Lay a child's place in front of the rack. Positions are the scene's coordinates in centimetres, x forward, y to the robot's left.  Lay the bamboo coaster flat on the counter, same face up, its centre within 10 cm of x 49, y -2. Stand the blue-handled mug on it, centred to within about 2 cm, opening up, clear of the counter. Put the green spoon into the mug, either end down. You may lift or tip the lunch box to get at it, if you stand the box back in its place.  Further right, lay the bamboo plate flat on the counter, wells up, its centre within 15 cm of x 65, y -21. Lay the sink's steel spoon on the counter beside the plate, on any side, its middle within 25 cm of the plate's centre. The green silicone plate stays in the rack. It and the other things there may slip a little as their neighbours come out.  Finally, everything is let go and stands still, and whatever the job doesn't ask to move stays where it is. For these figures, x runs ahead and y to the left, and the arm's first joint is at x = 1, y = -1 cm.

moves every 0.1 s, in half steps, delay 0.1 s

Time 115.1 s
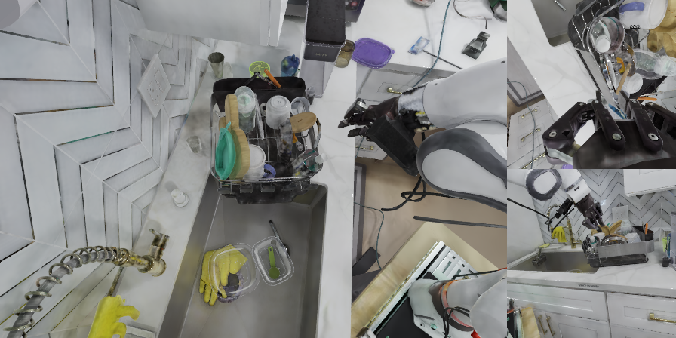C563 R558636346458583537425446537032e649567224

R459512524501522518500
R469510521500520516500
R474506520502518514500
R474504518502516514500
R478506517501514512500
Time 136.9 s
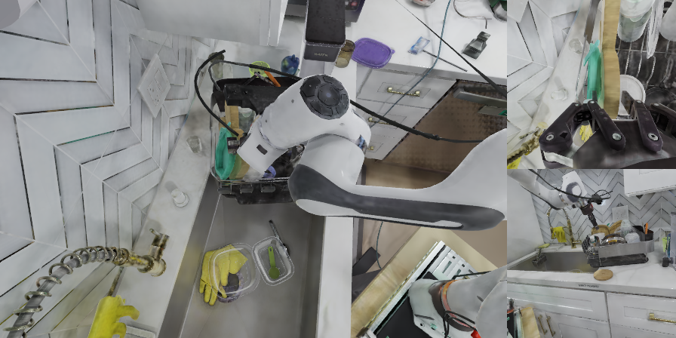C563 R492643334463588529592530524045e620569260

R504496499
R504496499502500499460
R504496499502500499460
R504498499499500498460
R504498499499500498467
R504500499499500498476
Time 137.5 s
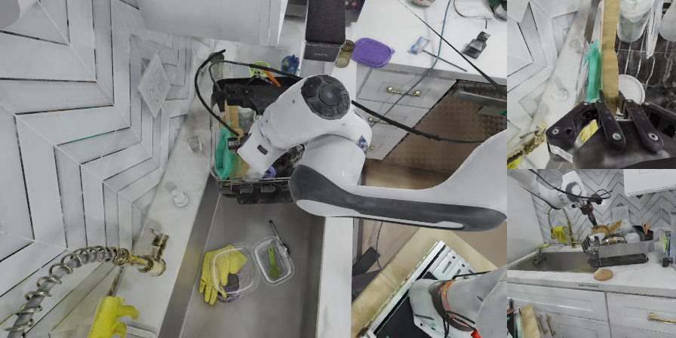C563 R492643334463588529592530525024e620568259

R502500499499500498476
R502500499499500498476
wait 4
R502482499
R502462499
R500424500
R496390501
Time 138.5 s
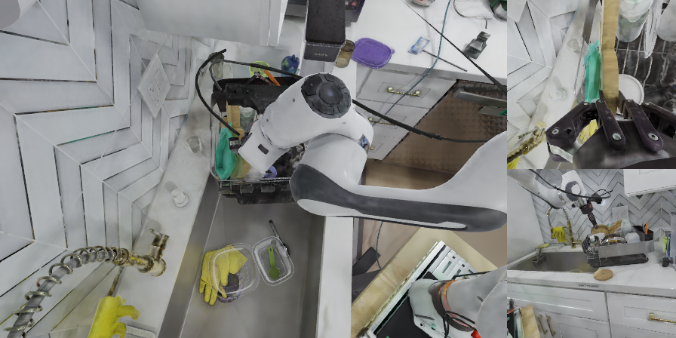C563 R494642334465589529593529524024e621568259

R490364501
R487356499
R488370495500498506490
R489388491498496507490
R505424480497494505490
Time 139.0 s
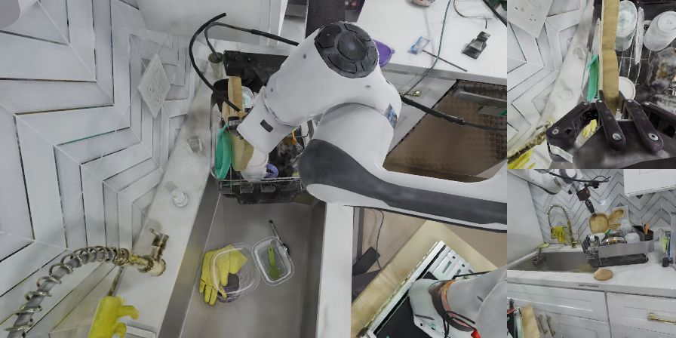C563 R495622333467589531594527522024e623567255

R521452471497494505490
R535468463495494504490
R549474459495494504490
R547454462484490500490
R543430467470486498490
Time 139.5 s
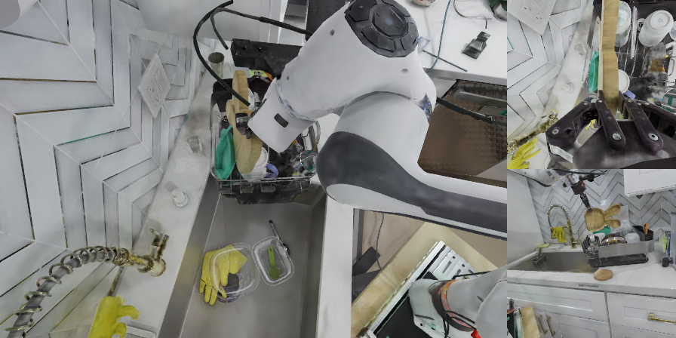C563 R501615327467590528594527522024e627566251

R533418478464488498490
R520412488461490501490
R513420496459498501490
R510428499455506502490
R513440503453514503490
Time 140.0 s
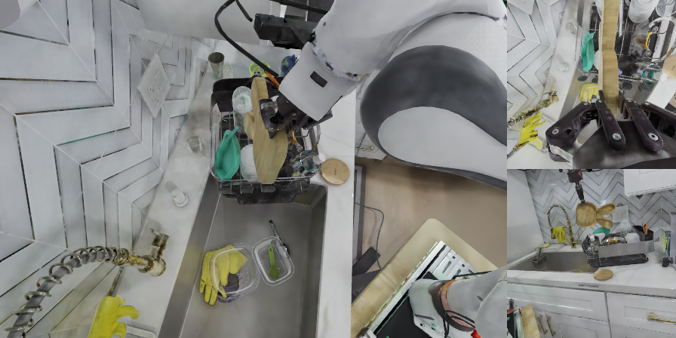C563 R512603320472596508595527517024e629565250

R516446504451522503490
R518450505451528503490
R522452504451532503490
R522454504453534503490
R524456506453534503490
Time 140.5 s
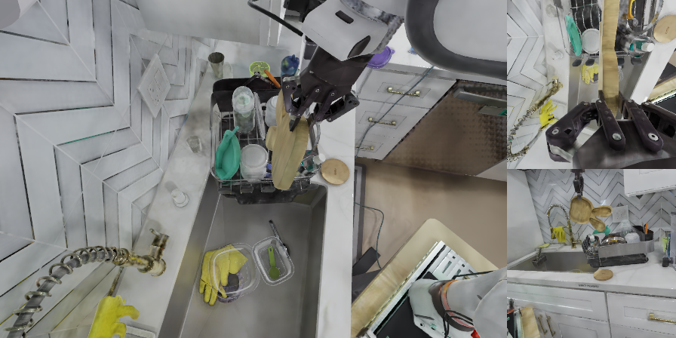C563 R522597318474595485597525493024e627566256

R527458509455536502490
R529462513455536502490
R530466519457536502490
R531470520457538502490
R532474526457538502490
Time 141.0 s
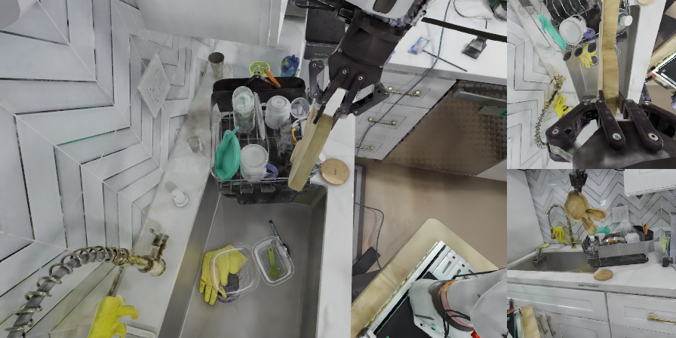C563 R532592318472590467592515463024e629566259

R535478528457538502490
R533484530459536501490
R527488530463534502490
R520492528469528502490
R513494523476524503490
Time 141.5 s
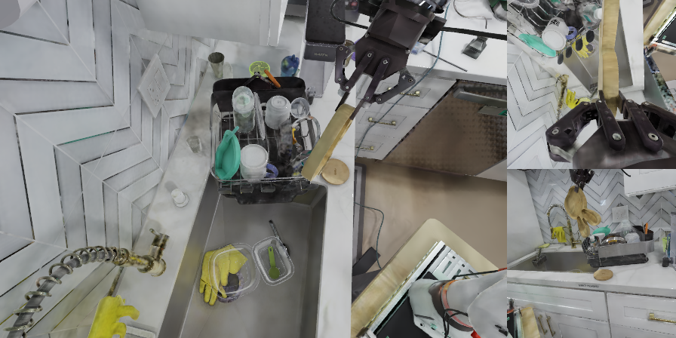C563 R542590322465582454580501440024e631566261

R507496519478518504490
R502494516482514503490
R502494516483514505490
R500494516485512504490
R501494518485512506490
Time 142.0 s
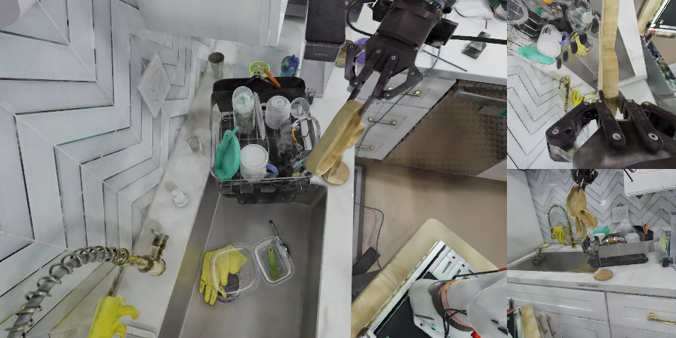C563 R546591324462578450573492432024e632566262

R501494518485510506490
R496492516490508507490
R491492513492506508490
R486490510494502508490
R486490508494502508490
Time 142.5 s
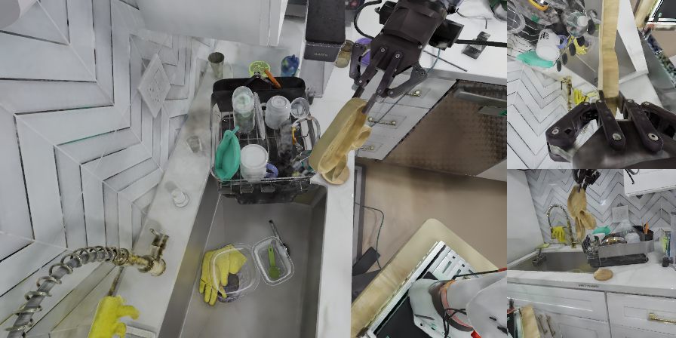C563 R548592325461576449569488429024e632567262

R486490508494502510490
R486490508496502509490
R488492510496502507490
R490496509
R492498508
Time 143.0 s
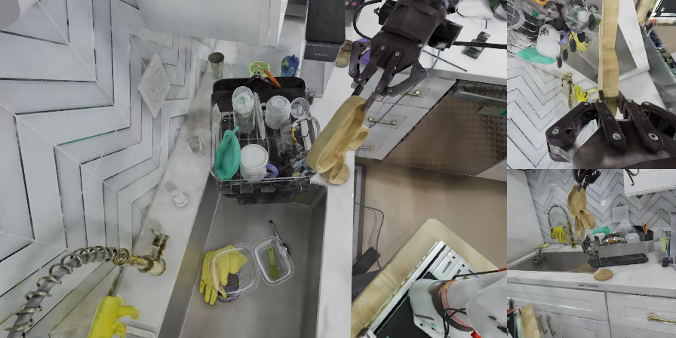C563 R547591325458574447569488429024e632567263

R493498506
R495498504
R497496503
R497496503
R497496503
R497498503
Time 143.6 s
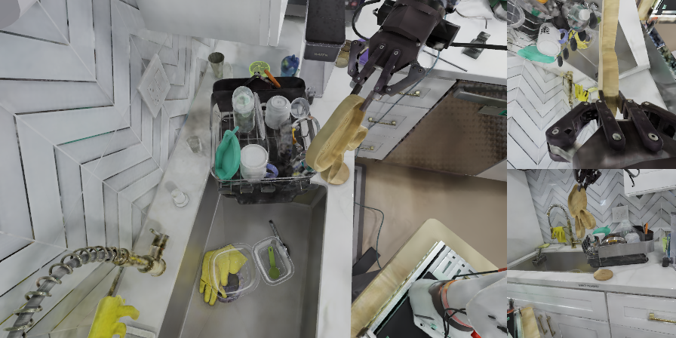C563 R547590326457573447569488429024e632567263

R497500503
R497502503
R499504502
hold
hold
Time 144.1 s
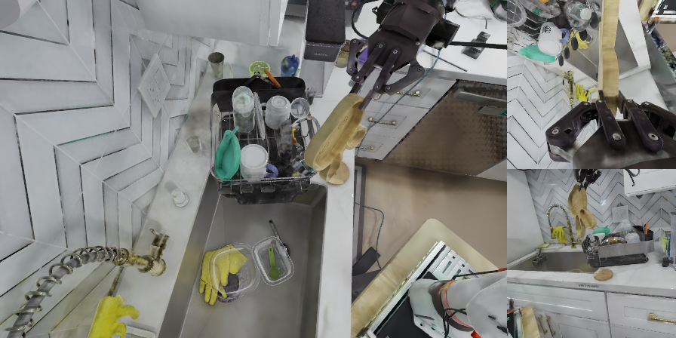C563 R546590326457573447569489429024e632567264

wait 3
R521508515491510496490
R537514529479522493490
R556526542468532490490
R565534546460536491490
R568540543456536492490
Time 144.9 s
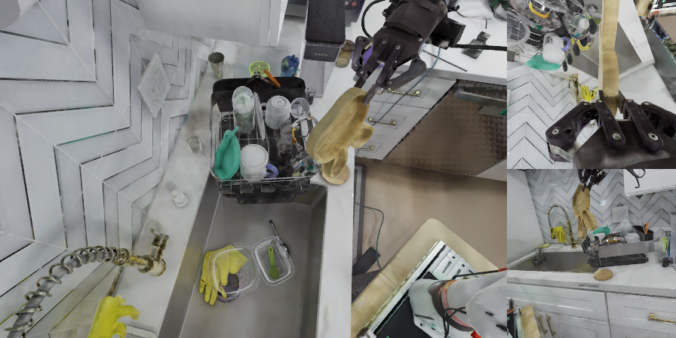C563 R550593332454571447560481422024e632567266

R568544541454536492490
R552532523463526496490
R547532520466524497490
R548534522463524496490
R544528517466522497490
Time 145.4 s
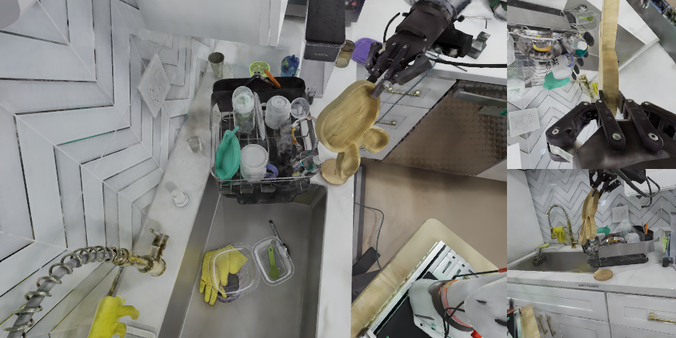C563 R561601343445563445541462417024e634569271

R548534524466522497490
R550540530464524498490
R547538528466522497490
R548542530464524498490
R549544532464524498490
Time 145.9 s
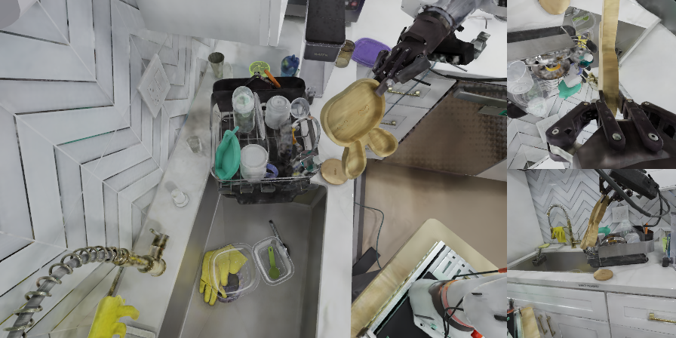C563 R569609353438556445525447419024e635571277

R546540531465522500490
R547542533465524500490
R545544535463524500490
R540540530465522500490
R538544533465524500490
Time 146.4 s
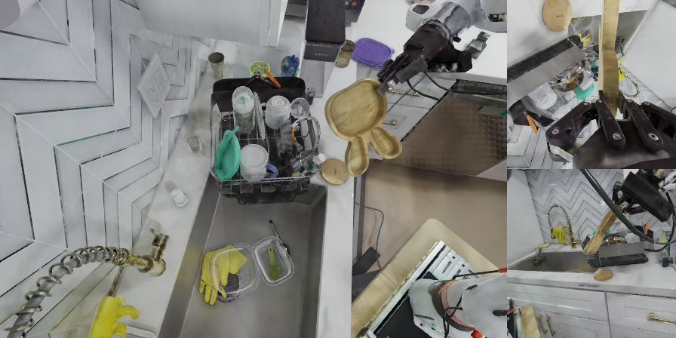C563 R577620363431549447509433426024e637574284

R537546535465526500490
R532542533467524501490
R531546537467528501490
R530550541467530501490
R525546539469528500490
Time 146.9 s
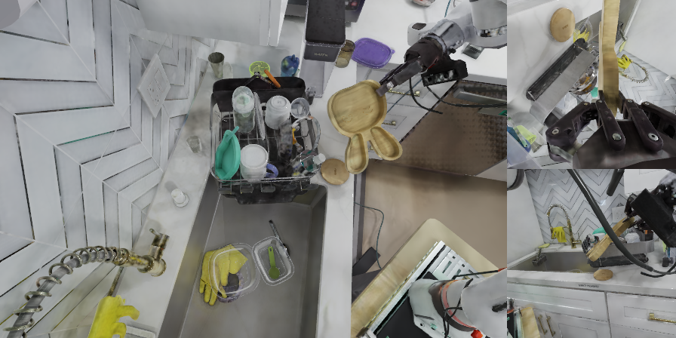C563 R584631372424542450496421439024e638579292

R525550539469528500490
R523554539467530501490
R520548534469528502490
R519552536468530503490
R519556536468532503490
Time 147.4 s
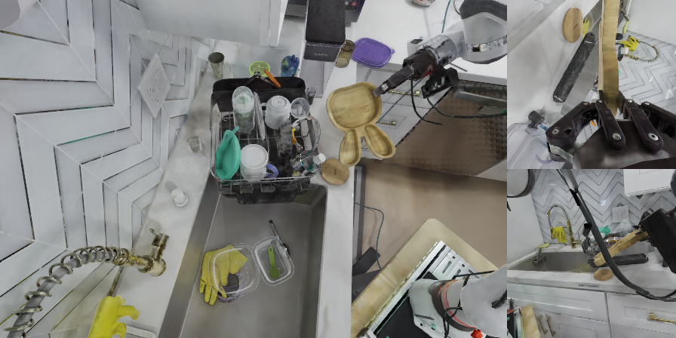C563 R588643382417537458484412455024e640584298

R517550531469530502490
R517554531468530503490
R516556533468532503490
R513548530470530504490
R515552531469530502490
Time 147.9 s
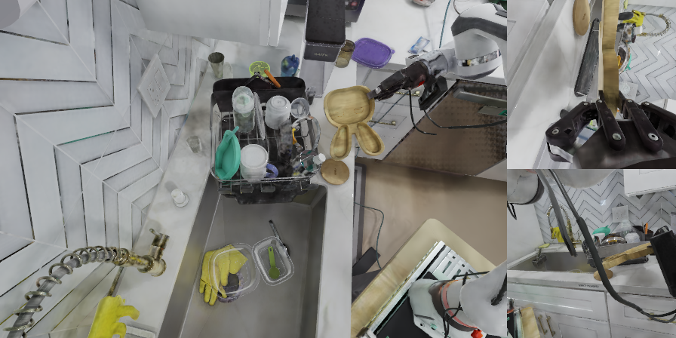C563 R591656391411533468475407474024e641589303

R516556533468532503490
R514548529470530504490
R515552531468530505490
R516556533468532505490
R513540523474526505490
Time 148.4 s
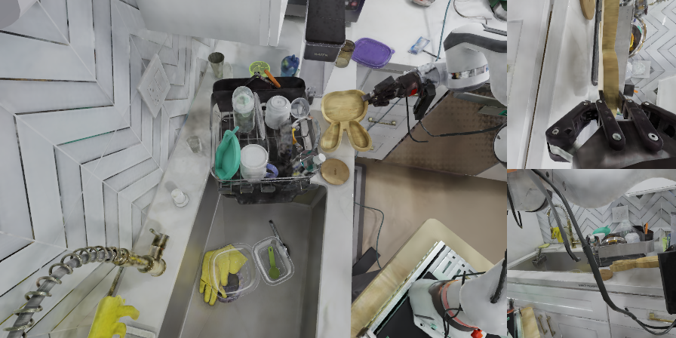C563 R594669399407531480470405494024e642594308

R510536512479520506490
R507530502483514507490
R503526495487510506490
R502524491491506507490
R501512489493504506490
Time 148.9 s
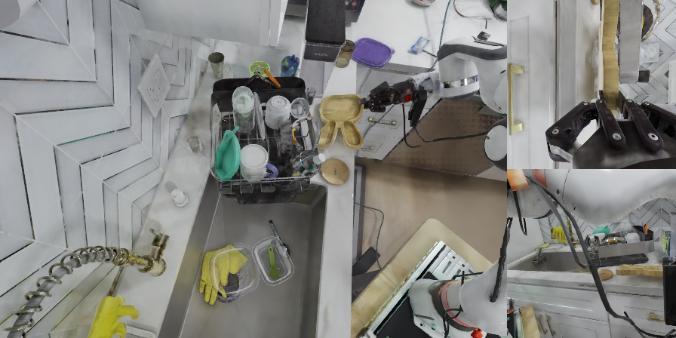C563 R595678404406530487469405505024e642598311

R501500487494504508490
R501498487495502505540
R501498487495502505540
R501498487495502505540
R501498487495502505539
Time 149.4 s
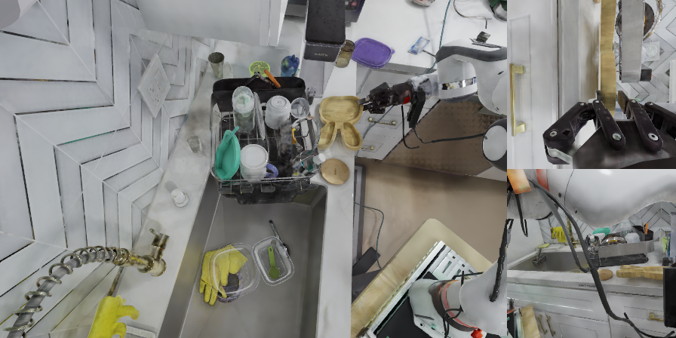C563 R595679404405530487470405506037e642598311

R501496487495502505531
R501494489497502505522
R502492491499502504513
R502492493499500502505
R500490494
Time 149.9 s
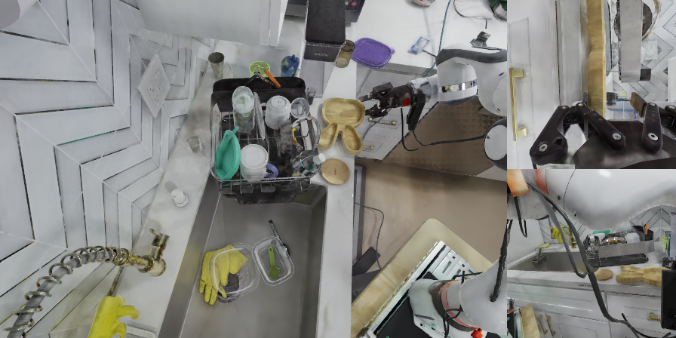C563 R596680403405527488472404508072e643598311

R498490494
R498490494
R498494494
R501496496
R501500496
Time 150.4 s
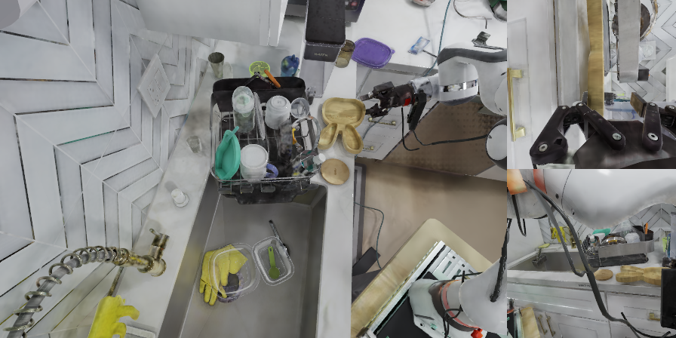C563 R596679403404527488472404508072e643598311

hold
R501506498496500487500
R502510499492500471500
R502512499491500459500
R499514504492500450500
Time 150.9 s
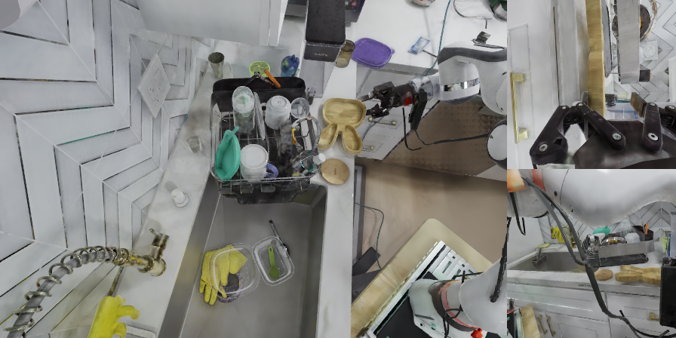C563 R596679402406530486468406511072e642597310

R498516507491500446500
R500518506491500446500
R505520509491502446500
R505522511491502446500
R516494512496502455500
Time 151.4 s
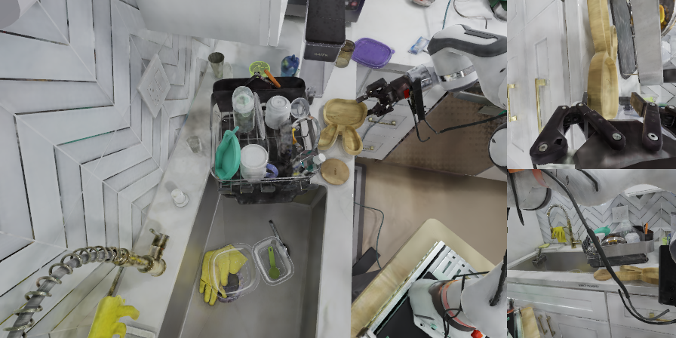C563 R595680400418554481443420518072e637591305

R525464514499500467500
R537430512502500479500
R545408512503502487500
R538432508501500489500
R525464508502498491500
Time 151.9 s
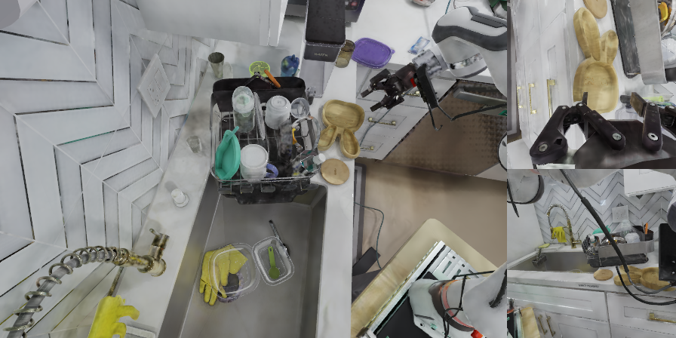C563 R599670400426565481432429521072e635587301

R513494509502498493500
R507512509500496494500
R505516509500496494500
R505516509500496494500
R503516512500498494500
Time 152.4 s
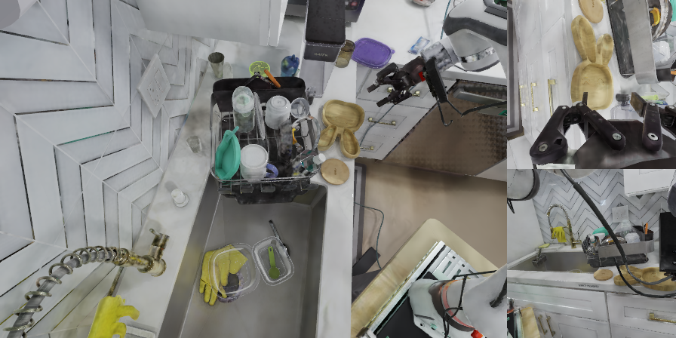C563 R601666399427566481431430520072e636585299

R501512512
R499508513
R499504511
R500502508
R501500504
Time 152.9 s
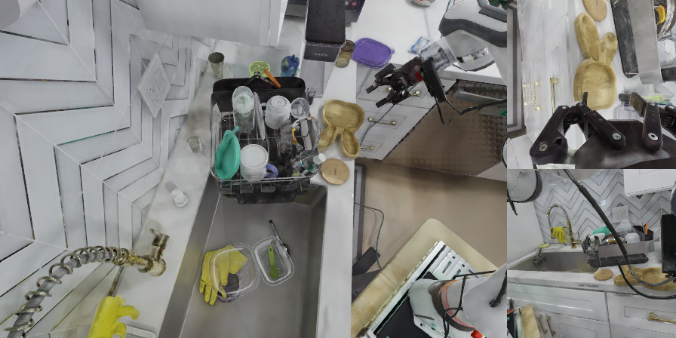C563 R601668400429567480430432520072e636586300

hold
hold
hold
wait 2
R472472475510488497494
R447444451521478492494
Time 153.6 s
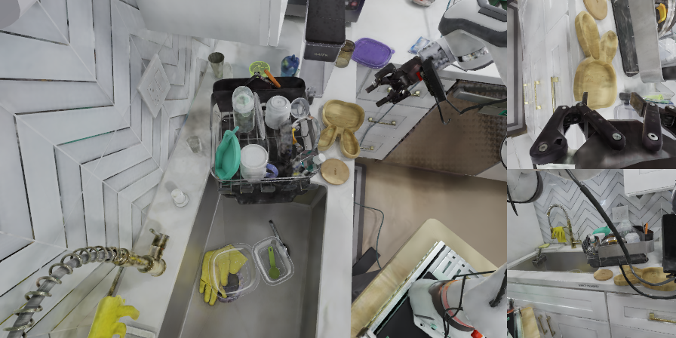C563 R601668401429568480429432519071e635585299

R425422432530470489489
R417410420534468488494
R422422416533470491489
R432440415531472493494
R447460423527478494500
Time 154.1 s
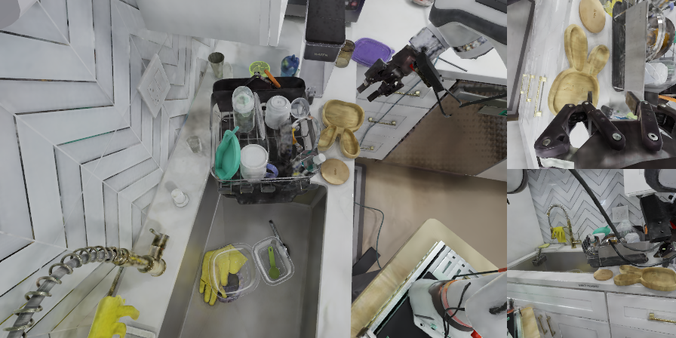C563 R587654392439577479422437497056e632578289

R450472425526478495500
R447476422526476495500
R442476421527474494500
R437478418529474494495
R437478416529474494495
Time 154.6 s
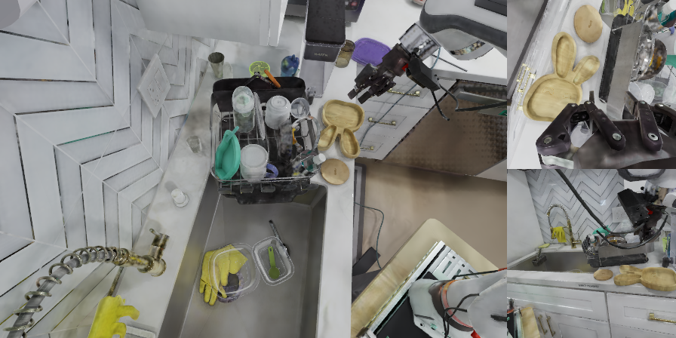C563 R576648381447583482421444477053e632571277

R436480414529474494500
R461488434522480496500
R461490434522480496500
R459492435524480495500
R448490427526476495500
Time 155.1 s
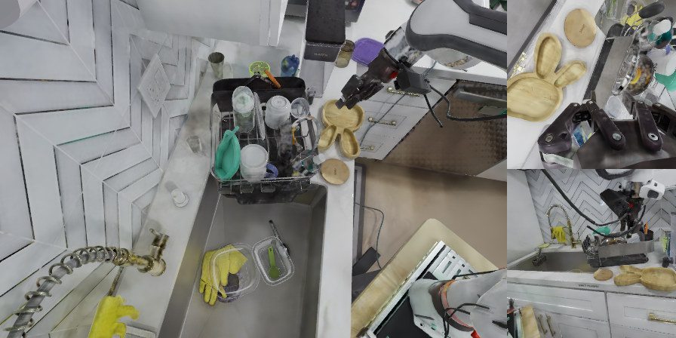C563 R564643370453587486422452460048e633568267

R460494439522480496500
R457492437522480496495
R457492435524480495495
R449492429525478493500
R460494441519482495500
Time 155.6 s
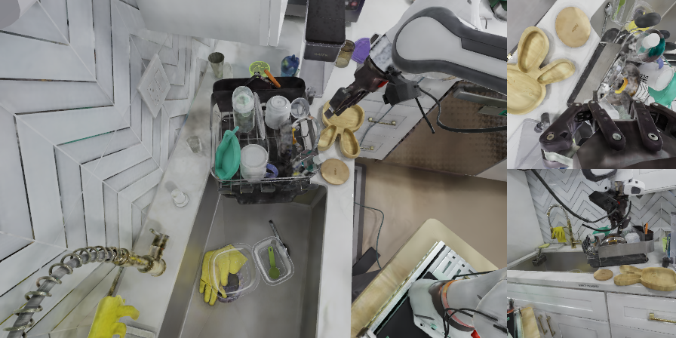C563 R554641361459591491427461445043e634566260

R458494439521482494500
R456496440521482494500
R447496432525480493500
R461498442519484495500
R458500441519484495493
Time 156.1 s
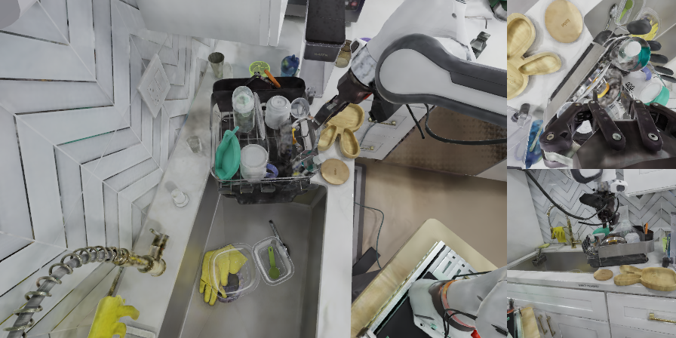C563 R543639351464593496433471432043e634565255

R457502442521482494493
R452504439523482493495
R443508431523480493500
R441510429523480493500
R444510435523480493500
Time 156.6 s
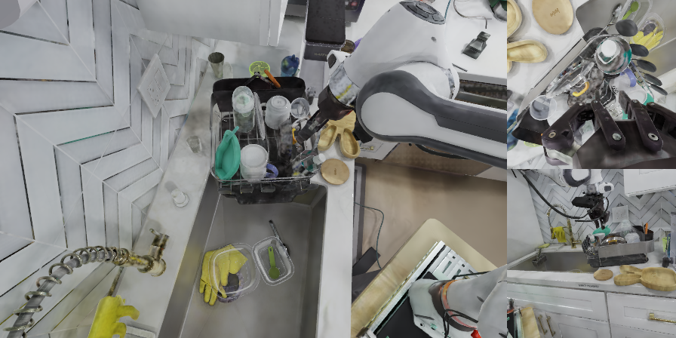C563 R531639341468595503441483421036e634565252

R466508453517486495500
R475508461516488498493
R481508468514490498493
R481510470514490498494
R481510468512490497500
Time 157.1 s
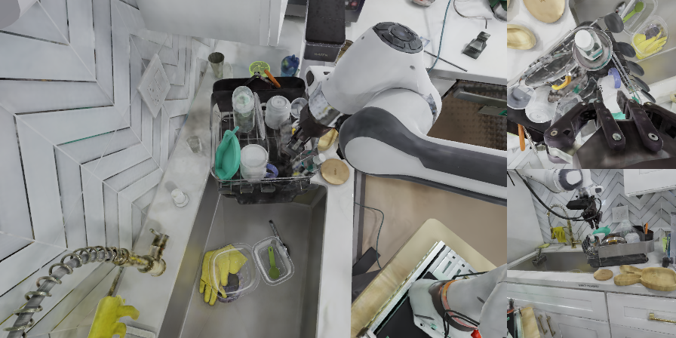C563 R523639333471595509448492415030e633565250

R484510471510492497500
R485508477510494499500
R488508480508494500500
R489510482508494500500
R489510482508494500500
